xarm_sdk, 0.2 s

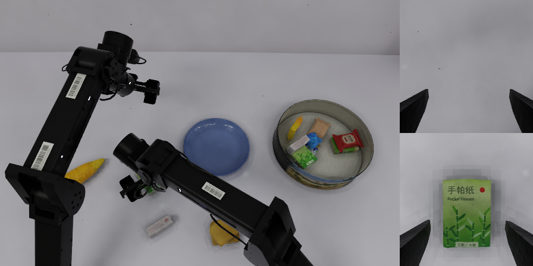R 320 133 41, 26 19 -95, 59 -81 0, 74. L 525 185 150, 44 -10 -89, -22 -97 0, 87. Camera 16 -1 788, 52 1 -86, 2 -100 0
right.set_servo_cartesian([320.1, 132.9, 40.6, 179.9, -18.6, 36.4])
right.set_gripper_position(720)
left.set_servo_cartesian([525.0, 184.5, 149.8, -179.9, -26.9, -12.9])
left.set_gripper_position(841)

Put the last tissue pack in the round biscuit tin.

right.set_servo_cartesian([326.9, 138.5, 23.3, 180.0, -19.1, 36.6])
right.set_gripper_position(731)
left.set_gripper_position(848)
